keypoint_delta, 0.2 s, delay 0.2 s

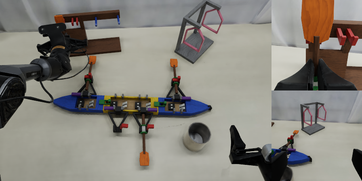R 302 508 199, -3 23 97, 100 -8 5, 100. L -250 593 587, -15 37 91, 99 0 17, 7. Camera 713, 1 85 52, 100 -2 0

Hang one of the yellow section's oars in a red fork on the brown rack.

R500500500 L496496509491497499505497501
